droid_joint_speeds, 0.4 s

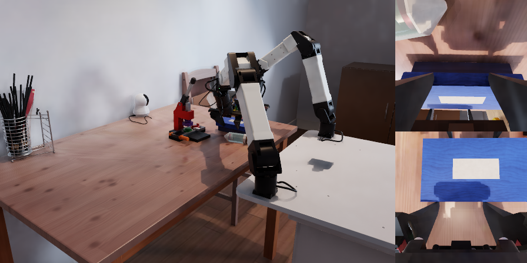R joints -2 111 72 -53 -27 -93, 336 -230 43, -1 48 -88, 100 2 -1, 69. L joints -44 134 110 -43 20 41, 354 -110 42, 1 -50 -87, 100 3 -1, 69. Camera -343 1109 502, 55 -77 -33, -81 -58 1

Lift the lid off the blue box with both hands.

[0.01, -0.08, 0.13, -0.21, -0.01, 0.02, 0.20, 0.00, -0.03, 0.17, -0.21, 0.00, 0.00, 0.21]
